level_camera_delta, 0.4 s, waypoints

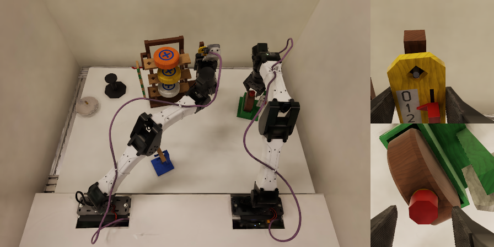R 329 824 659, 27 92 29, 71 1 -70, 45. L 82 671 734, -11 -20 97, 99 1 11, 41. Camera 964, 1 86 50, 100 -1 0

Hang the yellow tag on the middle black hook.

R500500500500500500499 L500491495501501499497
